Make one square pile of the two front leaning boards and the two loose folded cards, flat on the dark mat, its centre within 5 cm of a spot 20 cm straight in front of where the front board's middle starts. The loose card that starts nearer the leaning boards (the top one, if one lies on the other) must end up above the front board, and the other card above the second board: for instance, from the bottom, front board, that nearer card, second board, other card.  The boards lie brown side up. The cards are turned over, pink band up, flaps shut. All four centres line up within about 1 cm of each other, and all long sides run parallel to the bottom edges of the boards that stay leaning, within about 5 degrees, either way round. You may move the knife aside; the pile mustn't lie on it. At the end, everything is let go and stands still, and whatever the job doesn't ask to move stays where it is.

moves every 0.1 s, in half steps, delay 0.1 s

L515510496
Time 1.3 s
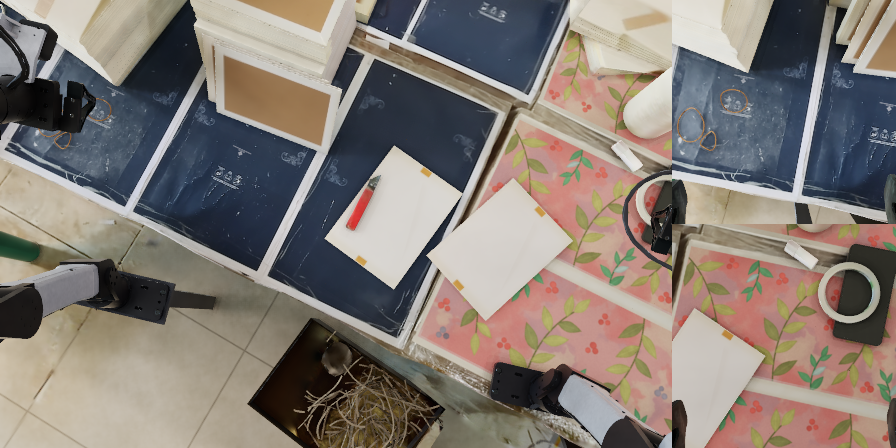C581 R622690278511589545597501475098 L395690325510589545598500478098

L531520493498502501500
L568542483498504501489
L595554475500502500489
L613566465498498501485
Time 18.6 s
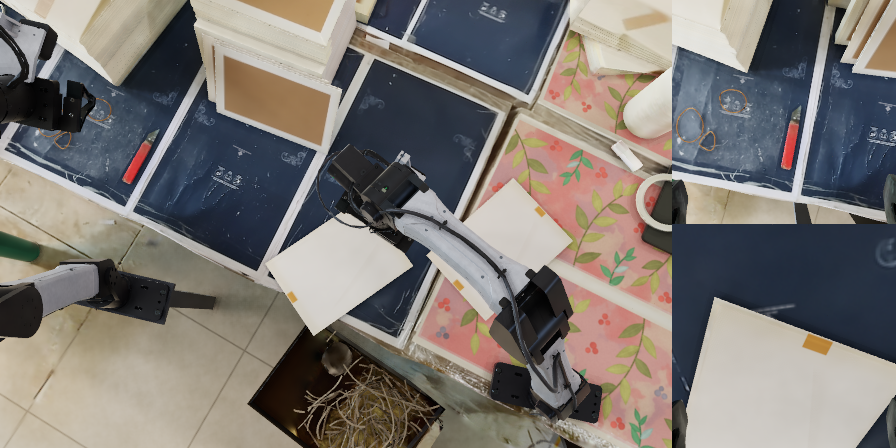C581 R512747289500600503590502457098 L395690325510589544598500478097

R409494524515392500500
R411502524517392501500
R415520522517390501500
R420534519518390497500
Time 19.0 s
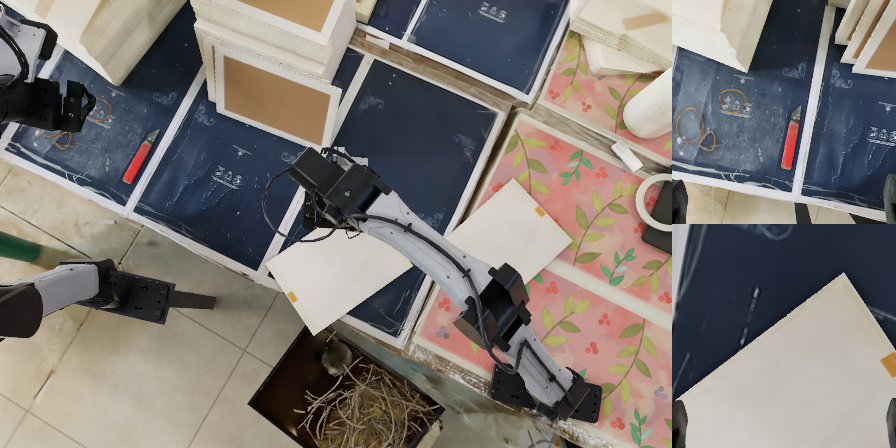C581 R498748290496600506600504501098 L395690325510589544598500478097

R432544517516400497500
R442550517516412497500
R465548516514440498500
R477544521513464502500
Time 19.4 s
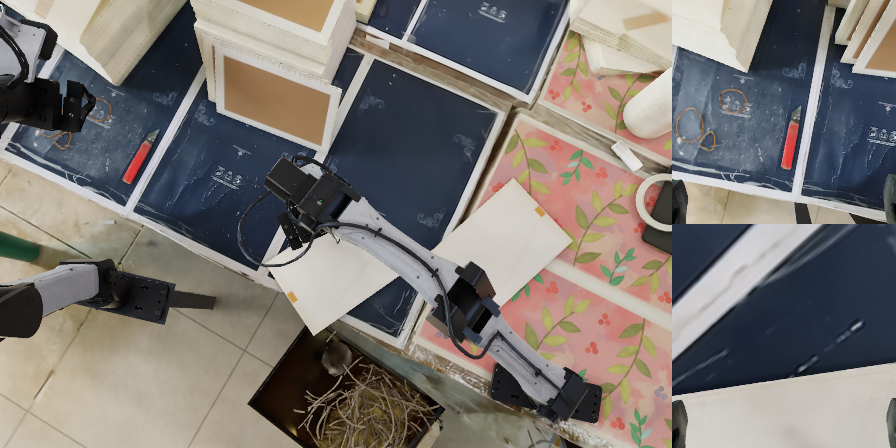C581 R487759290493599508587502550098 L395690325510589544598500478097

R494538516508480500500
R503528512506490498500
R500506515506494500500
R501506512504496501500
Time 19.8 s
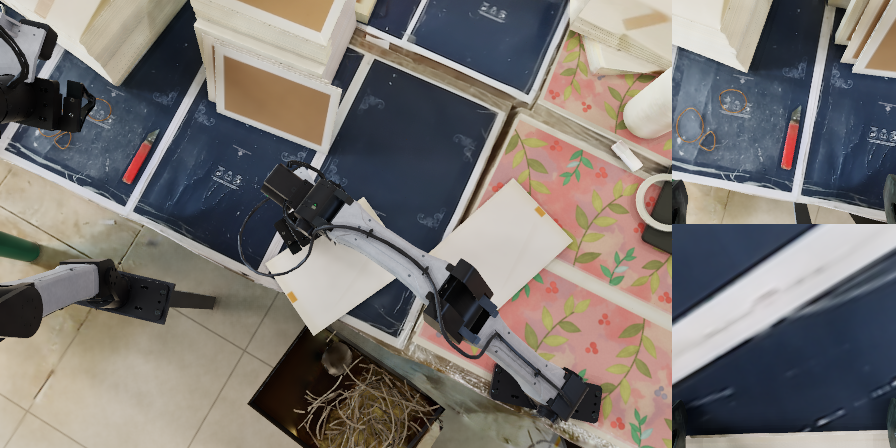C581 R486765290492599509583501555098 L395690325510589544598500478097

R503506510
R503506510
R503506510
R503506510
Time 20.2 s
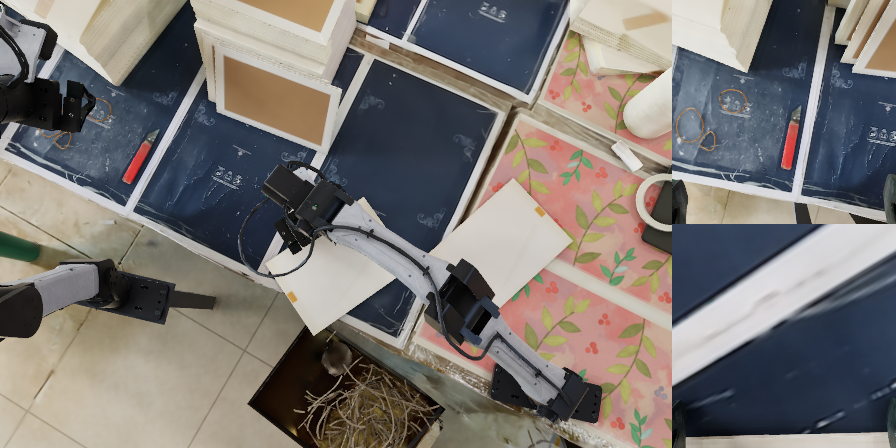C581 R486765291492599510583501556098 L395690325510589544598500478097

R503506510
R503506510
R506506507
R509506502
R519504493499498498500
R526504482499502496500
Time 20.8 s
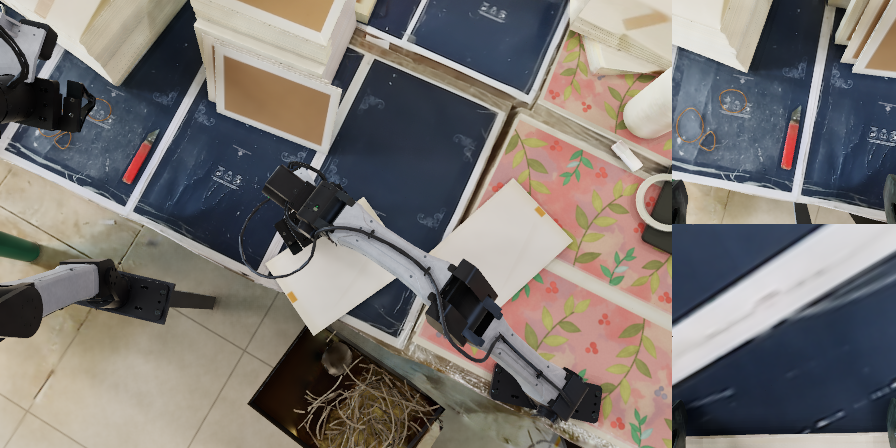C581 R486765290491599511583501556098 L395690325510589544598500478097

R540506478491514492500
R548504478487524491500
R552500479483536490500
R560502478479544492500
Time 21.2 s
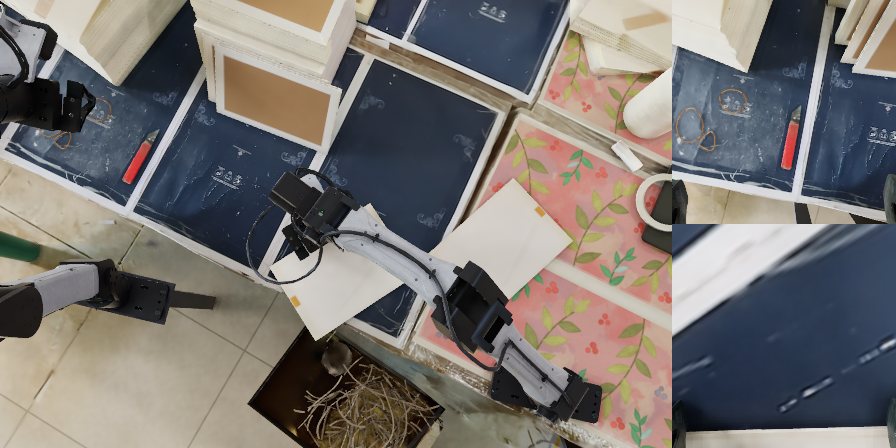C581 R492765286496600507586500550098 L395690325510589544598500478097

R558502479484550494500
R560506478486554496500
R556504478491558498500
R552504477496558499500
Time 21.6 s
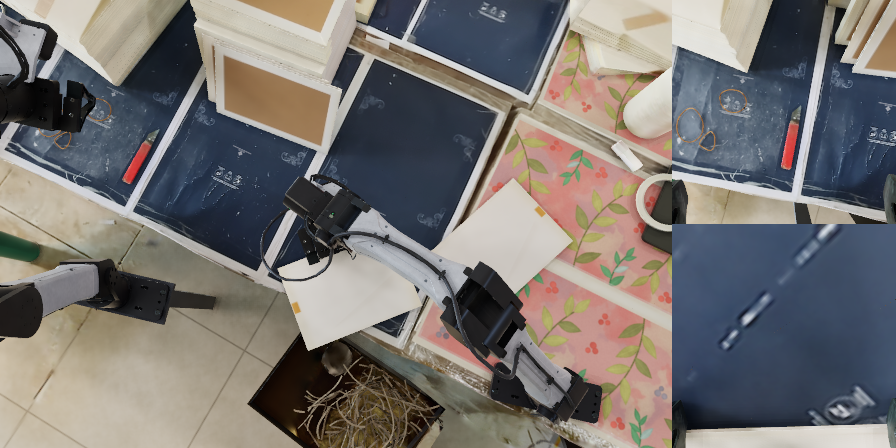C581 R500765281500600501596500530098 L395690325510589544598500478097

R550502471498560499500
R547502470498560499500
R542500467498560499500
R538504466498558499500
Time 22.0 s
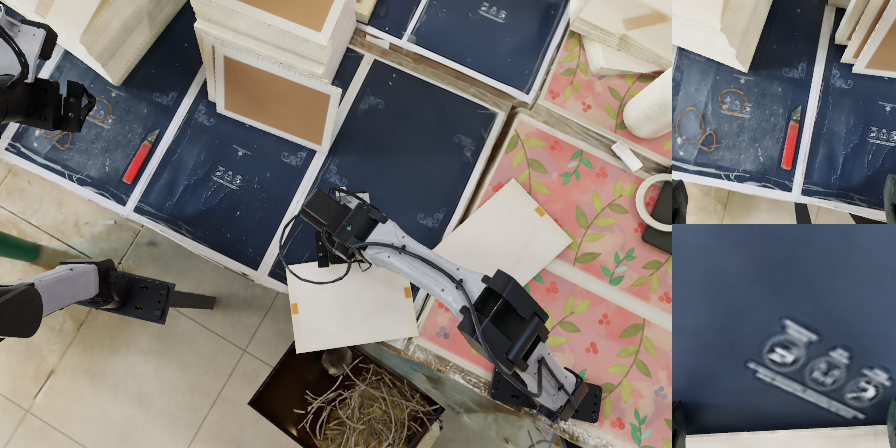C581 R507765275500600500600500502098 L395690325510589544598500478097

R526506476498544499500
R520510475498538499500
R518508474500534500500
R517512472499532498500
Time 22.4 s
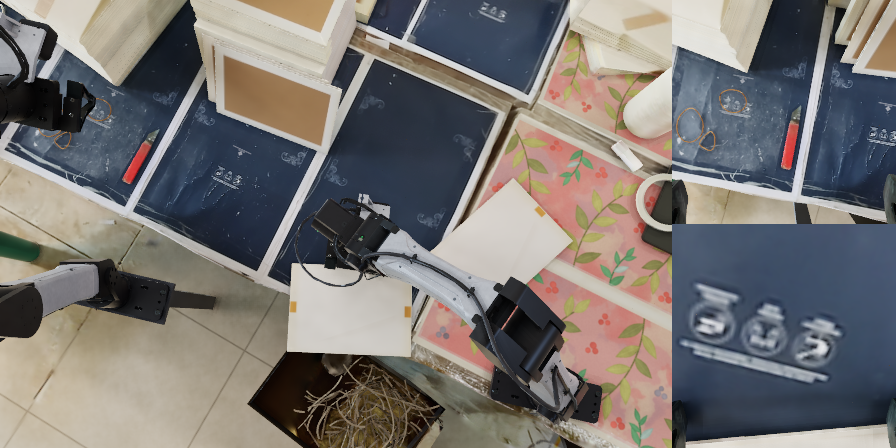C581 R511765271500600500598500483098 L395690325510589544598500478097

R515506473498530499500
R506504477498524499500
R502502479498518499500
R498502478498514499500
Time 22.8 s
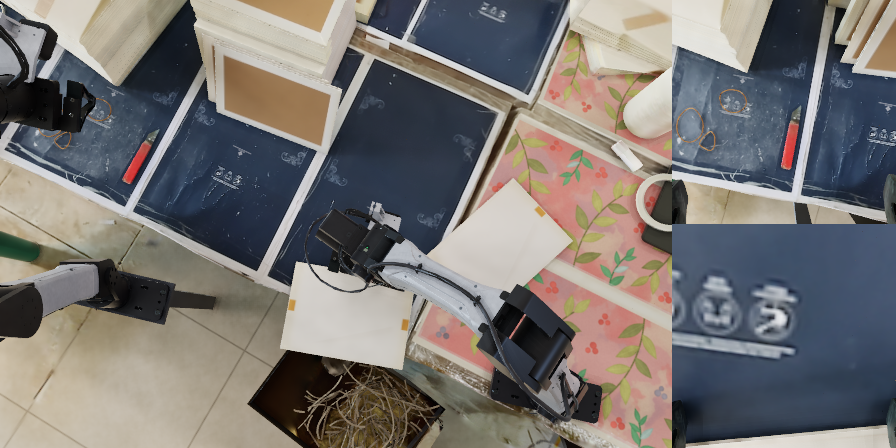C581 R512765268500600500596500471098 L395690325510589544598500478097

R495502476498510499500
R496502480498508499500
R498502486
R500504492
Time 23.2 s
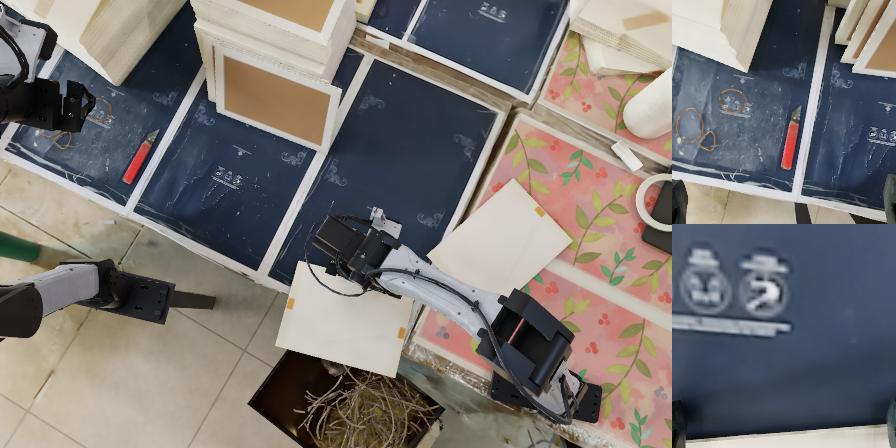C581 R511765266500600500594500466098 L395690325510589544598500478097

R500502494
R502502493
R500500500
hold
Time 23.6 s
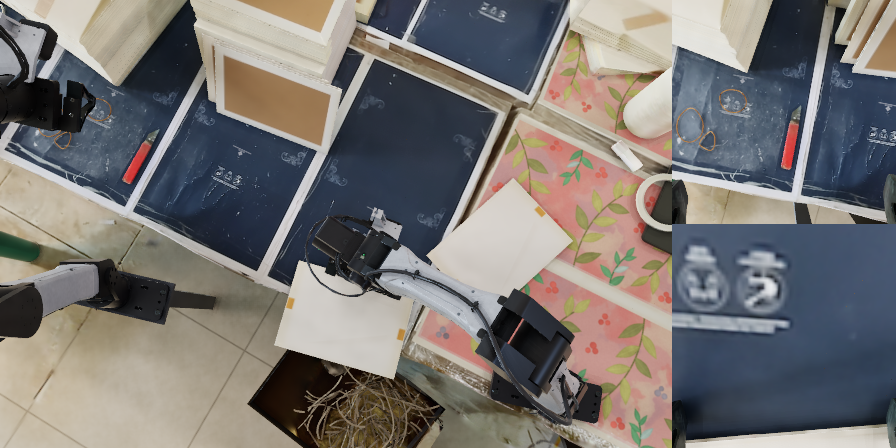C581 R511765266500600500594500465098 L395690325510589544598500478097

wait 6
R500496506
R501494512
R502482522
R503468532
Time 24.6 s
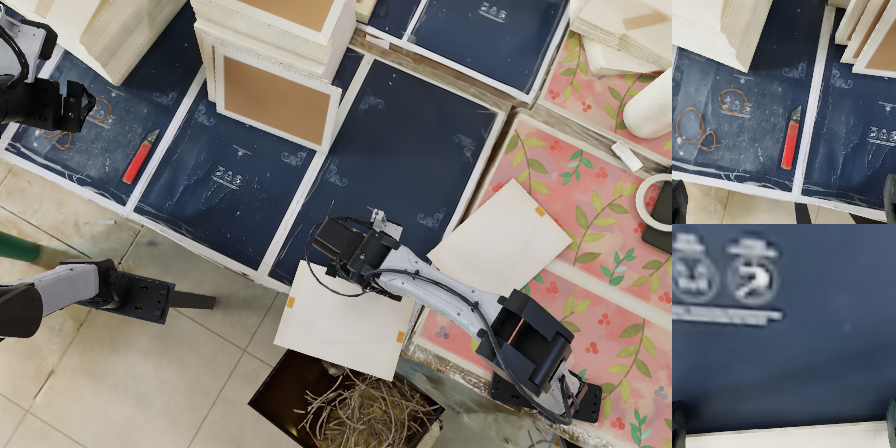C581 R512765264502600497594497466098 L395690325510589544598500478098

R500446535506500505500
R497428540509500508500
R498440538514496513496
R497452540520490517500
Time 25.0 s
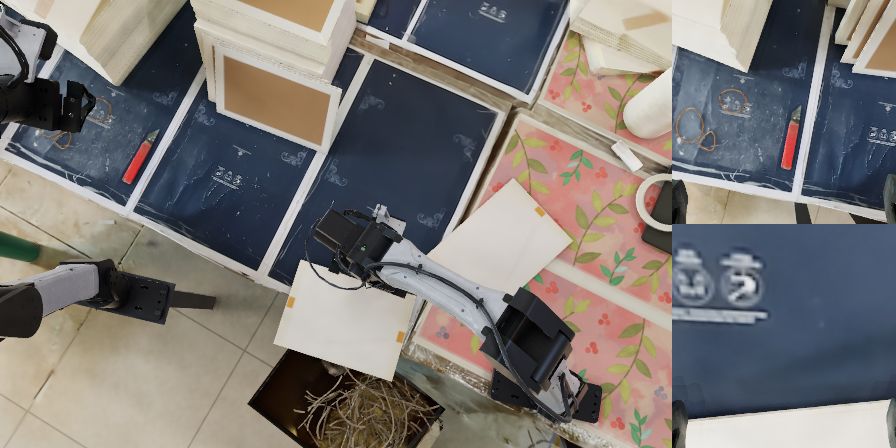C581 R514760266504600495594495466096 L395690325510589544598500478098

R509456547533478528479
R525458551543468533481
R541456555550460536473
R546456559554456534482
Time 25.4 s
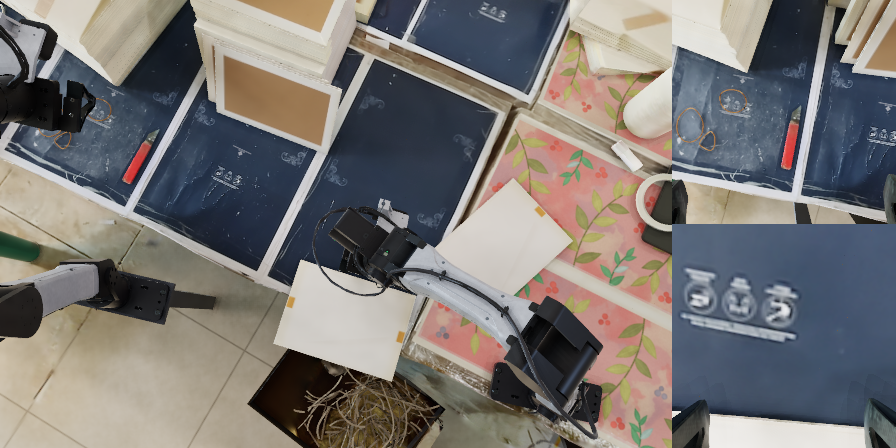C581 R513758271487599508596514476071 L395690325510589544598500478098

R548460559555454532474
R547464555554452530481
R533466557554448530474
R524466562555446532483
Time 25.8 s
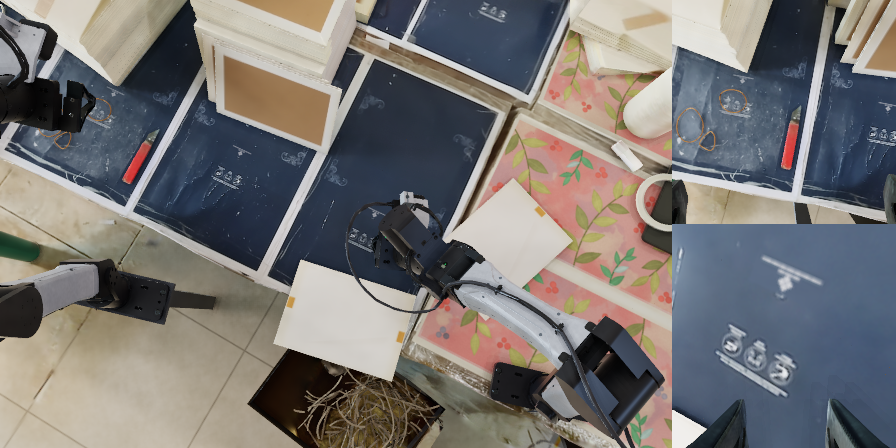C581 R520755280463588529592538503035 L395690325510589544598500478098

R508468571555444532492
R498470573553444533500
R483474584553442533500
R476494584551442531500
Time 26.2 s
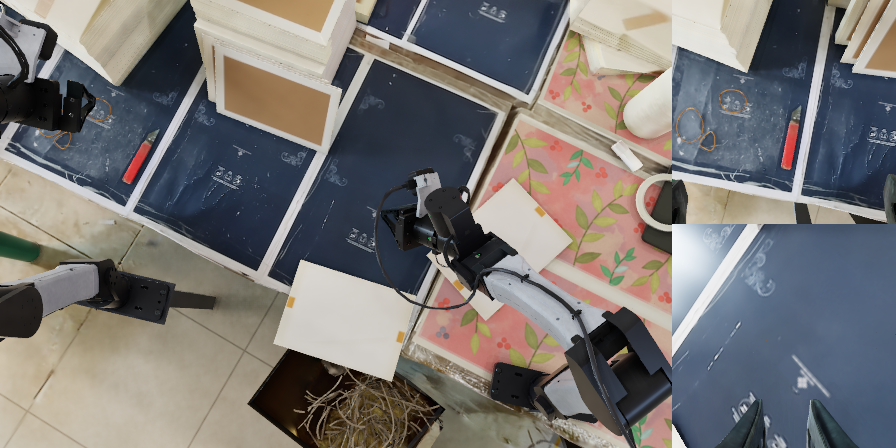C581 R520751295438567542579550536023 L395690325510589544598500478098

R469496588549442532500
R458474600554442536500
R452460601555446538500
R450462594552450537500
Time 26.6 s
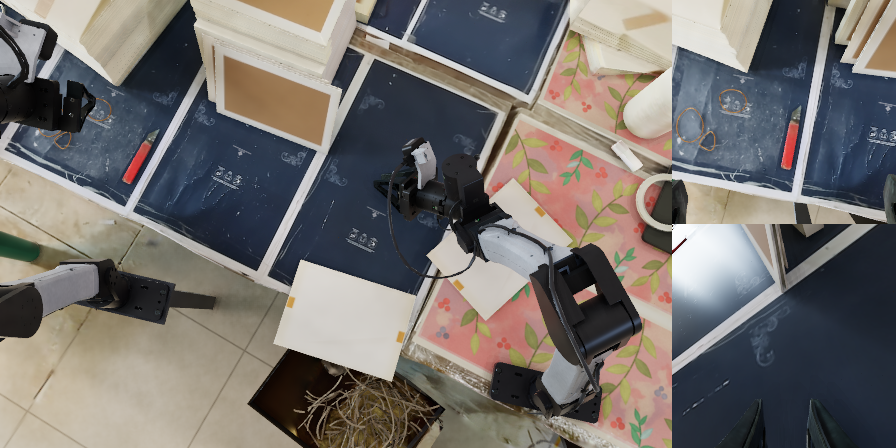C581 R516755312418545537557550565023 L395690325510589544598500478098

R443476570541460528500
R438486553531468520500
R432492538520480513500
R424496532517490510500
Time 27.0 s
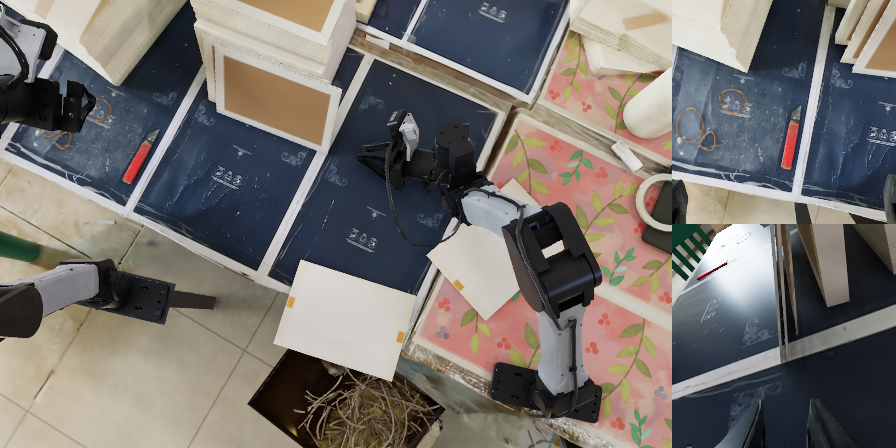C581 R507756324408528527537545581023 L395690325510589544598500478098

R440490517514494506500
R466484512510498505500
R493476519507504504500
R502478522507506504500
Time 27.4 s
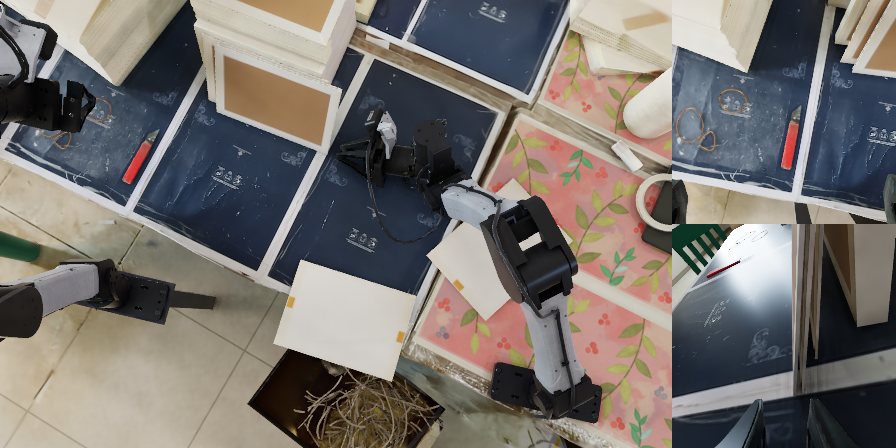C581 R498758324406525522531543585023 L395690325510589544598500478098

R502478522507506504500
R502478522507506504500
R504482520505506503500
R504488513
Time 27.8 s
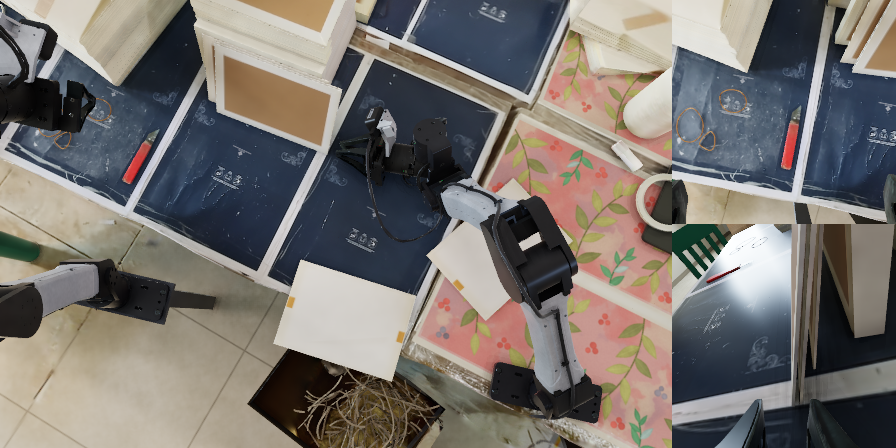C581 R498757325406523523531541586023 L395690325510589544598500478098

R502494508
R502494506
R501494504
R502496501
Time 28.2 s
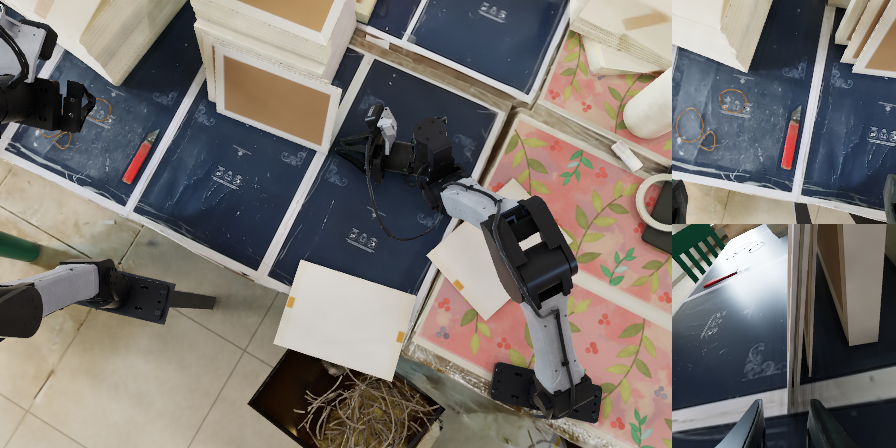C581 R498756326406523524532541585023 L395690325510589544598500478098

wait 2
R498498499
R497496497
R490496495
R485496492
R479498493
R474498497
R470500496
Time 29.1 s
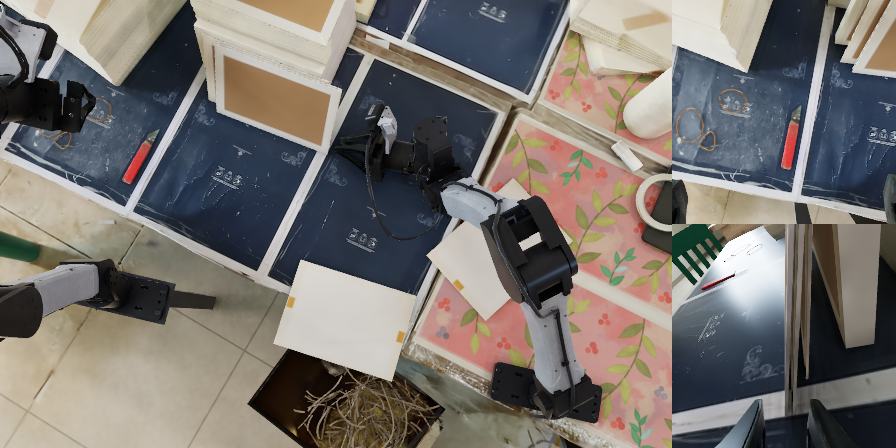C581 R498755327406523525533541585023 L395690325510589544598500478098

R469508494
R473518491
R474522491
R474520491
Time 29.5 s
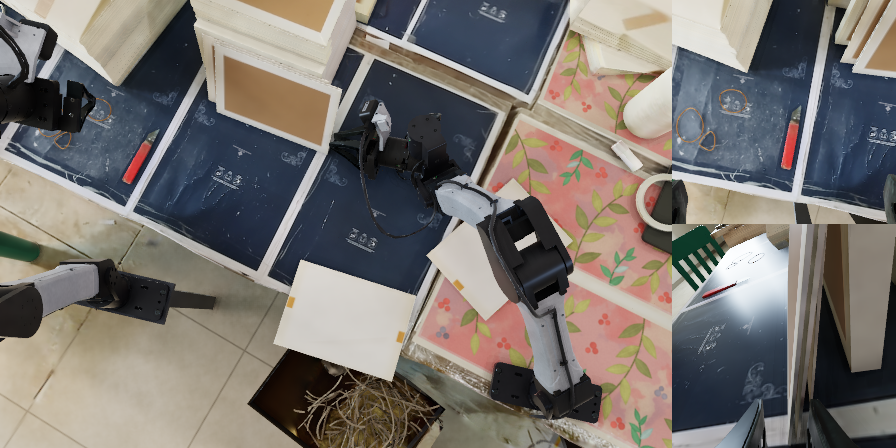C581 R495754328406521526532539586023 L395690325510589544598500478098

R474520491
R478520490495496497500
R484520488495496497500
R488518487495498497500
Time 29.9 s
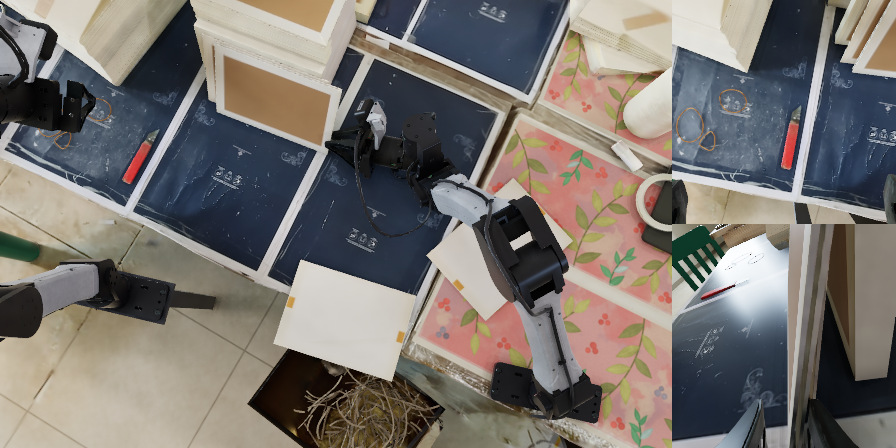C581 R493754329406521526532539586023 L395690325510589544598500478098

R488518487495498497500
R488518487495498497500
R487518485495496497500
R490516486
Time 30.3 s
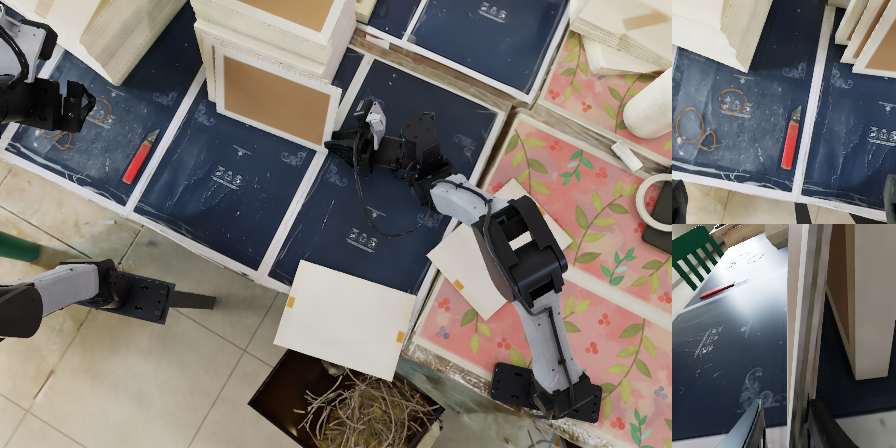C581 R492755328406522525532540586023 L395690325510589544598500478098

R493510492
R497502497
hold
hold
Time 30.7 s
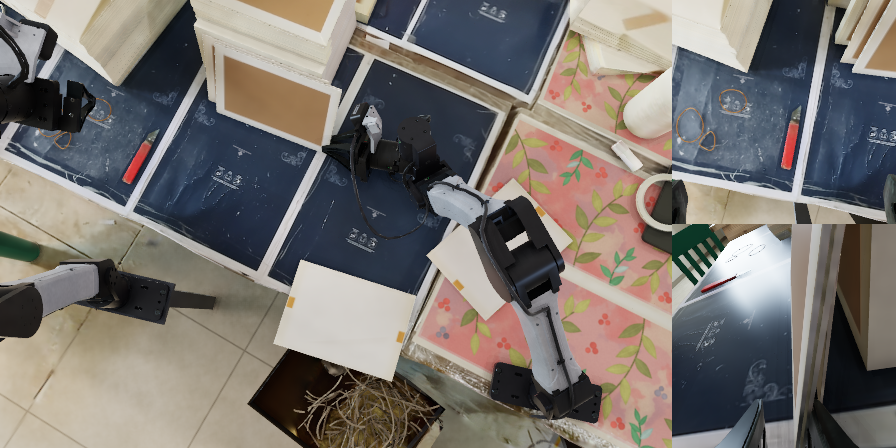C581 R491756327406523524532541586023 L395690325510589544598500478098

hold
R504498499
R508496500
R516496497
R522494496
R525494493
R526492488
R526482488
R519478493
R512478497
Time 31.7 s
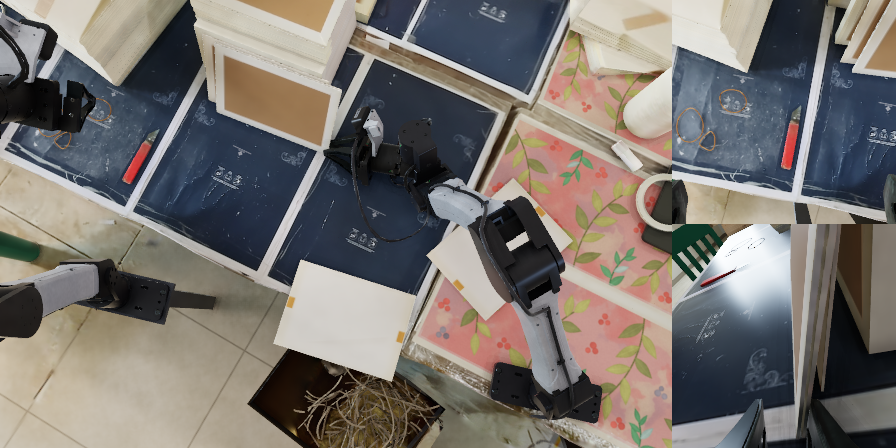C581 R492758326406524524532542585023 L395690325510589544598500478098

R510478497
R510478497
R510478499
R512478499
R512478499
R510478497
R508480500
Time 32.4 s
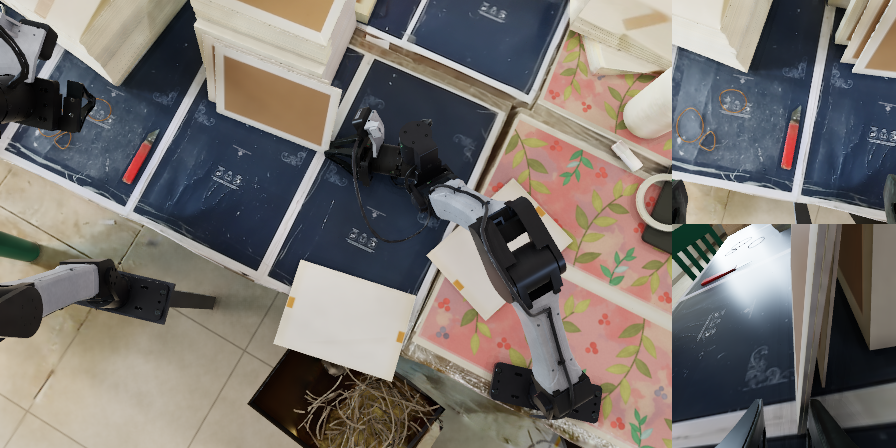C581 R493758325406524524533542585023 L395690325510589544598500478098

R504480501
R502484501
R501490502
hold
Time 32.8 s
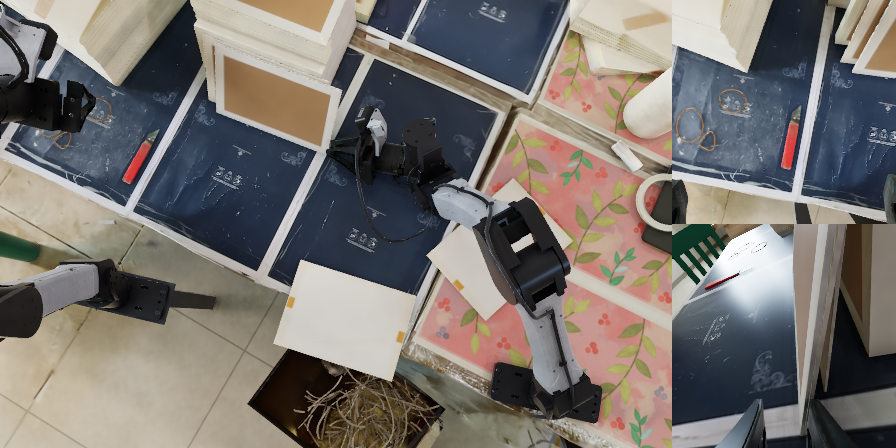C581 R493756326406523524532541585023 L395690325510589544598500478098

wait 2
R498502501
hold
R494502502
R490504503
R487504504
R481506506
R479506508
R476508511
R479514508
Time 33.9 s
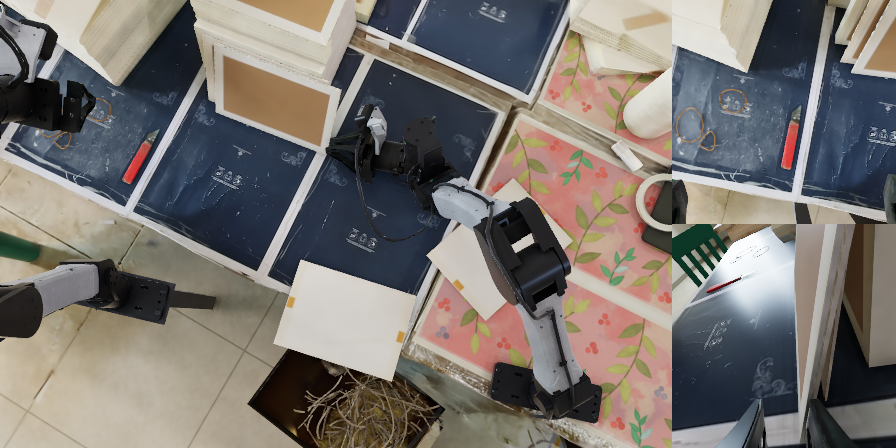C581 R493754326405522524531540586023 L395690325510589544598500478098

R480520504
R484528501
R484528501
R483528499
R483528499495502497500
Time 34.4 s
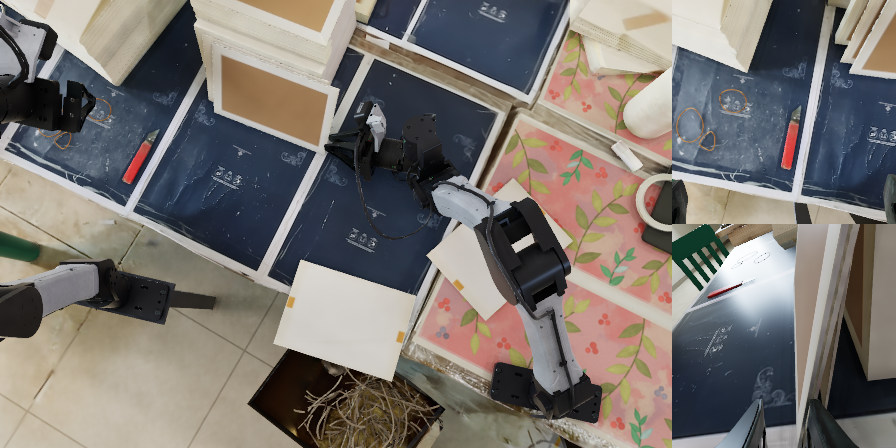C581 R492753327405521524531539587023 L395690325510589544598500478098

R487530498495502497500
R493528498495502497500
R498520501
R501506504
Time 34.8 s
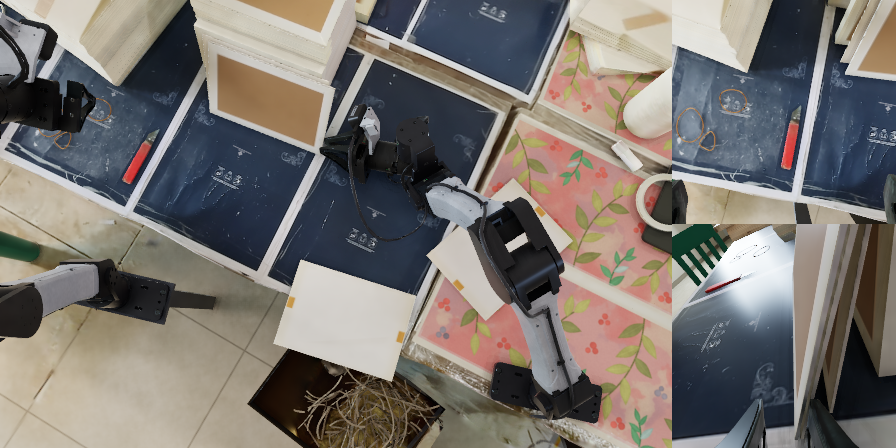C581 R490756326406523524532540586023 L395690325510589544598500478098

R501498504
R501496502
hold
hold
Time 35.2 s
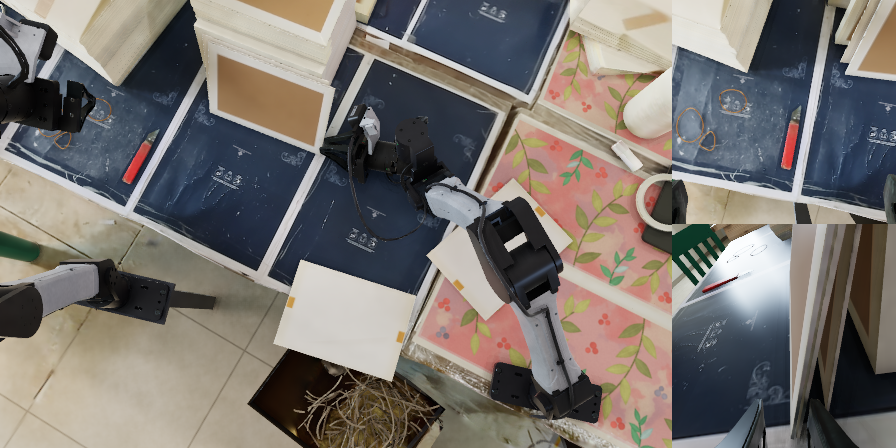C581 R490756327406522525532540586023 L395690325510589544598500478098

R508500500
R514500498
R520502505
R522502510
R523502514
R521502517
R516500518
R510500512
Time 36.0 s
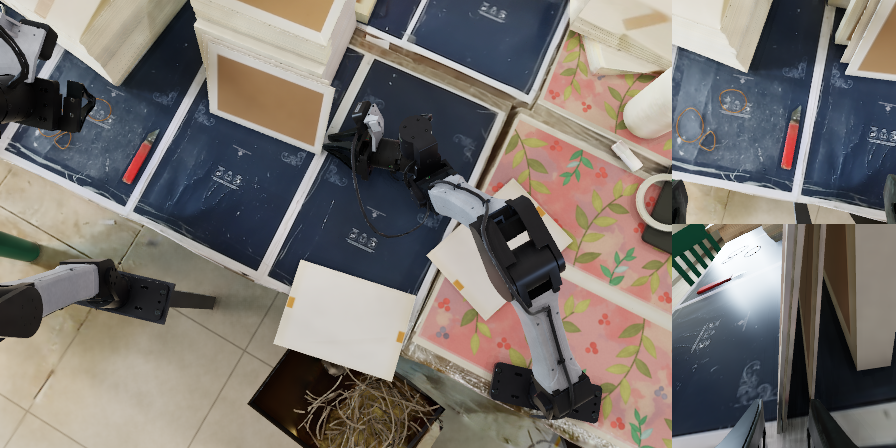C581 R492756329406523526533541585023 L395690325510589544598500478098

R502502508
R495504506
R497504503
hold
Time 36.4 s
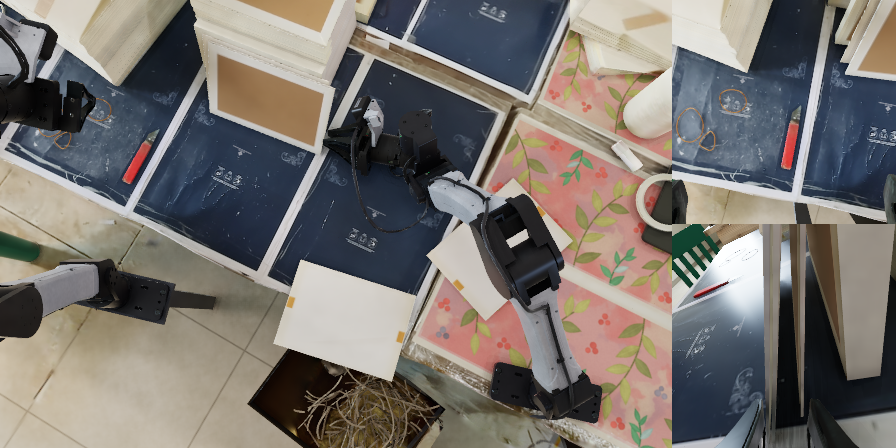C581 R492756331406522526533540585023 L395690325510589544598500478098

R504504499
R504504501
R504504501
R503502497
hold
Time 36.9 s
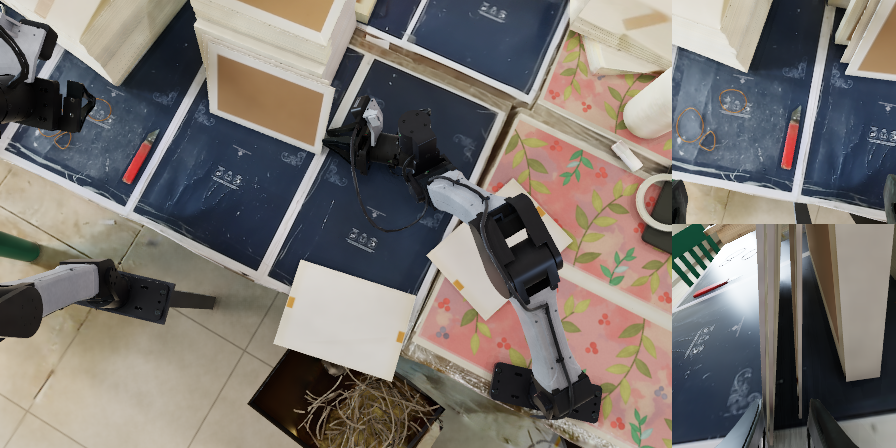C581 R491756331406523525533541585023 L395690325510589544598500478098

hold
hold
hold
R502502501
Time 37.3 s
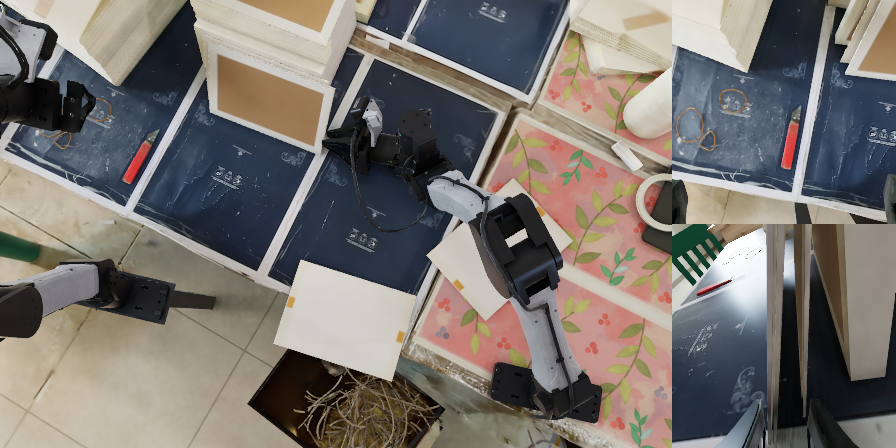C581 R491756330406522524532540586023 L395690325510589544598500478098

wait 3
R502500501
R504502501
R506502498
R508502498
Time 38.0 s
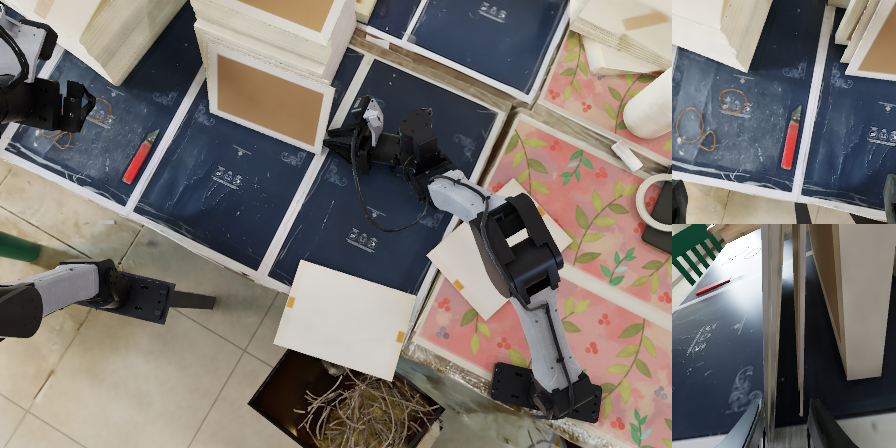C581 R492756331406522525532540586023 L395690325510589544598500478098

R503502497
R499502496
R491502498
R485500500
R480500504
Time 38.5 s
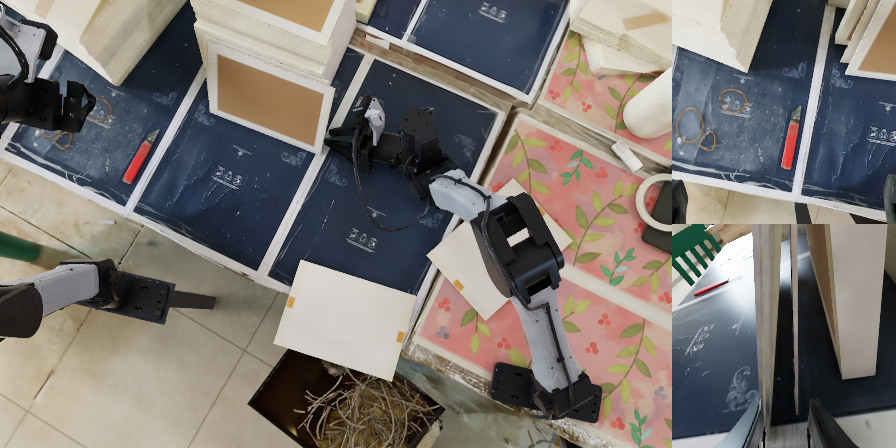C581 R492756331406522525532540586023 L395690325510589544598500478098

R477498507
R479496506
R478496504
R482498501
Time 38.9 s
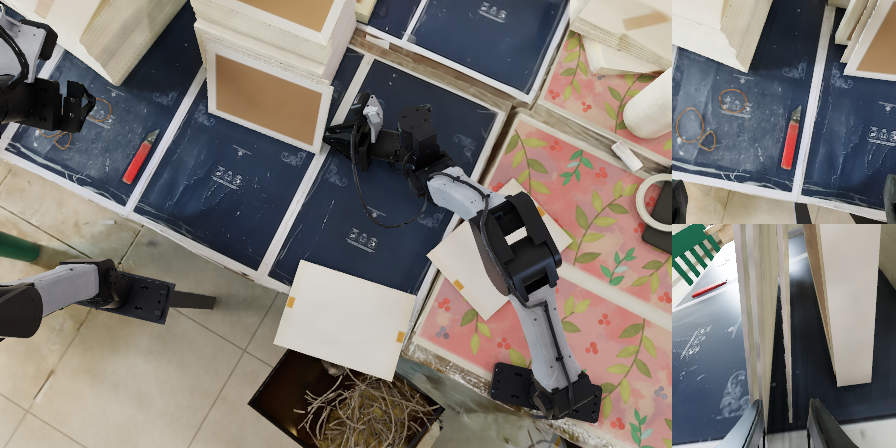C581 R491756333406522525532540586023 L395690325510589544598500478098

R484500501
R489500505
R492500509
R495500510
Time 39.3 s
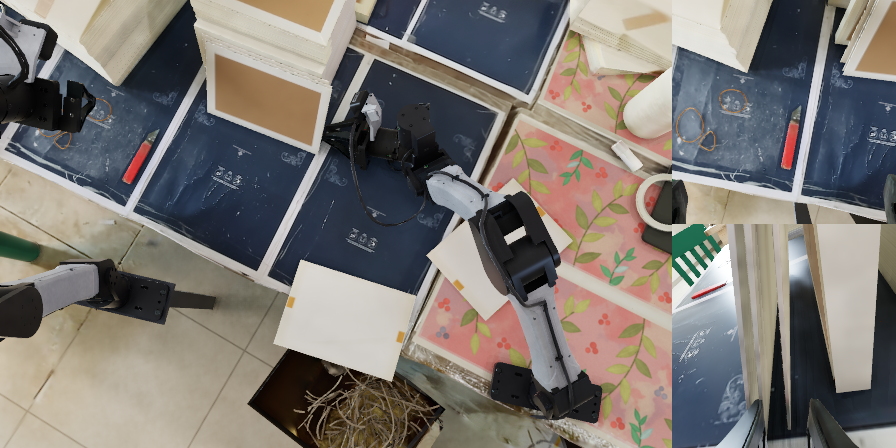C581 R491756333406522525532540586023 L395690325510589544598500478098

R498502507
R506502498
R514504492
R520504482
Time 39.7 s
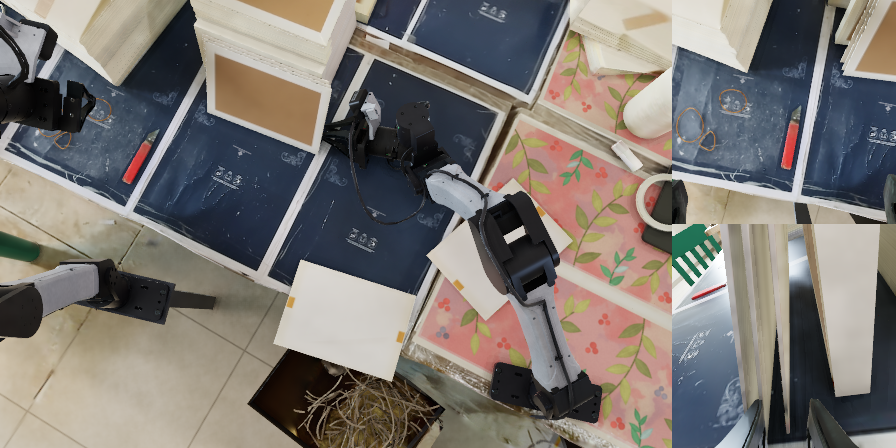C581 R491756334406522524532540586023 L395690325510589544598500478098

R524500474498502499500
R510486468499504498500
R500484465497508497500
R494482471497508497500
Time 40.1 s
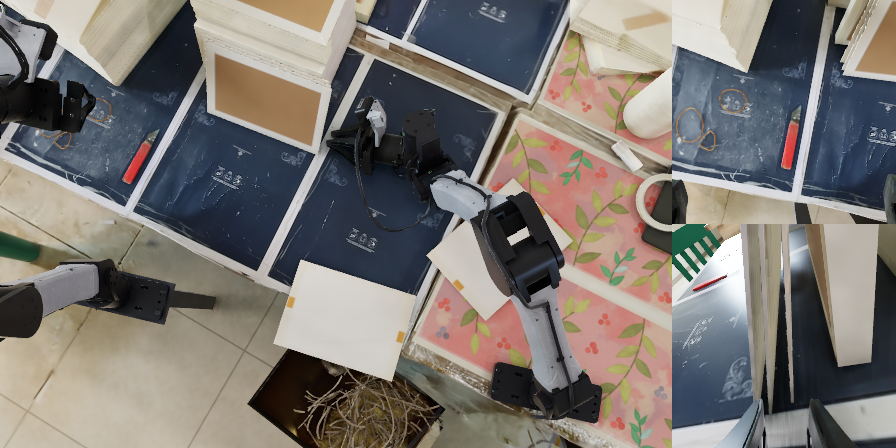C581 R494758330406523525532541585023 L395690325510589544598500478098

R488480474499510496500
R482478474499508498500
R480476475499508498500
R483474476498506501500
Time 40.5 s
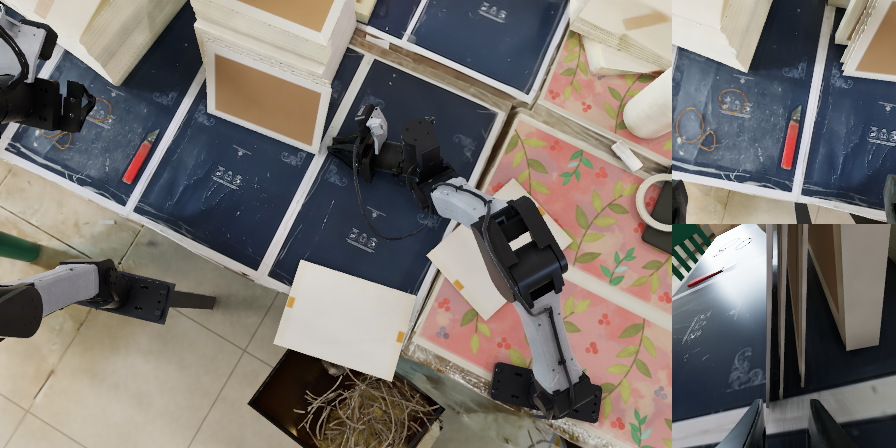C581 R494759327408526528537540584023 L395690325510589544598500478098

R480476483
R478476490
R481476491
R484476494
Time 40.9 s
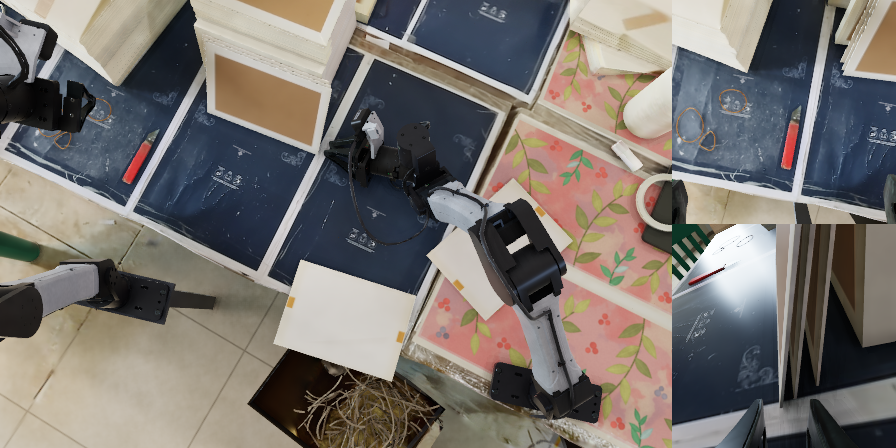C581 R492759326408527528537540584023 L395690325510589544598500478098

R486474494
R486474496
R486474494
R486474496
R488476495
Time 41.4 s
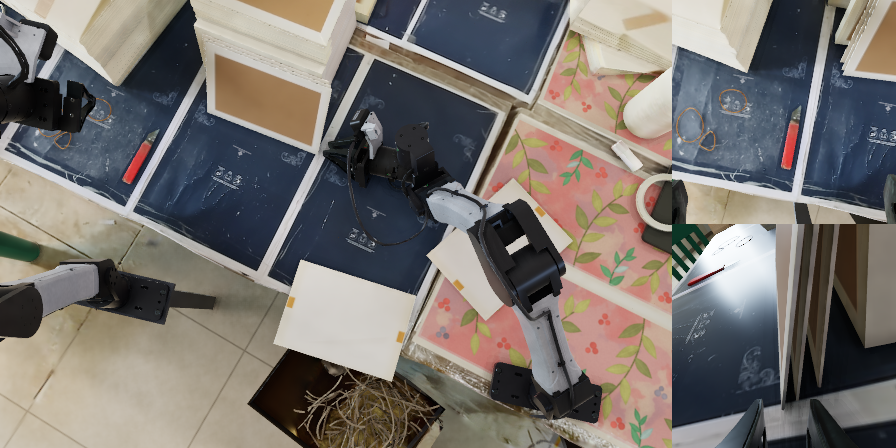C581 R491759326408527529538541583023 L395690325510589544598500478098

R493476498
R498478501
R503482503
R502492501
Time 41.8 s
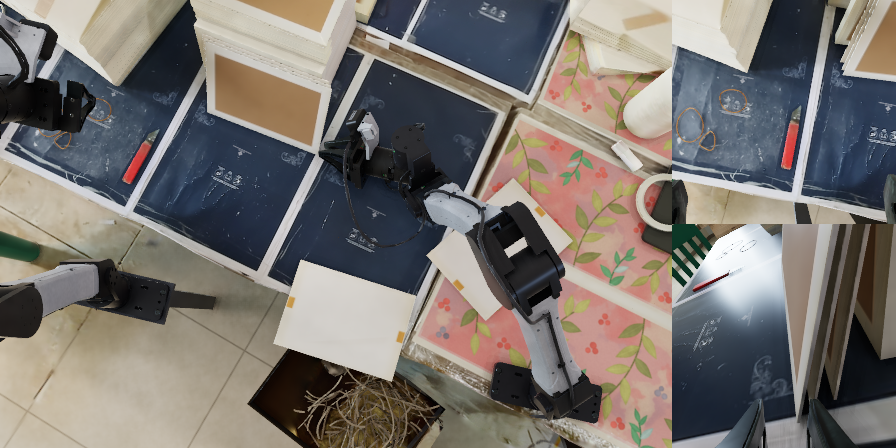C581 R490756325408525529538541583022 L395690325510589544598500478098

R504502499
R504506499
R504506499
R502504499
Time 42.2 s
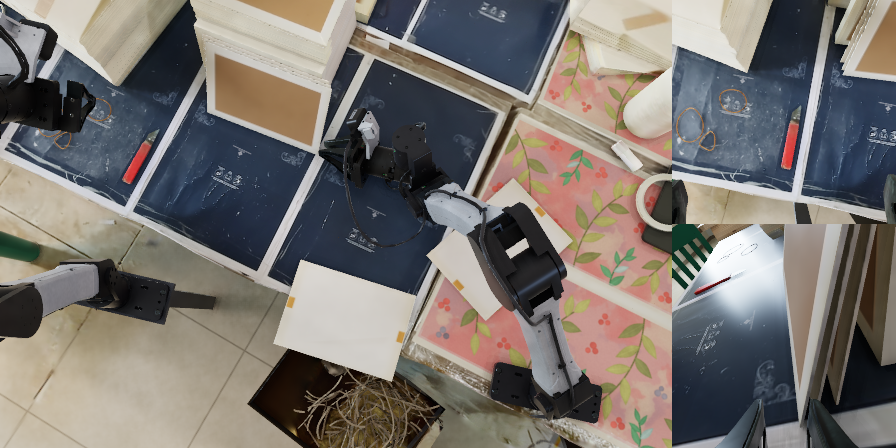C581 R490756325408526529538541583022 L395690325510589544598500478098

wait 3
R501502504
R502502506
R501500510
R503500516
R501500516
R499496519
R497496520
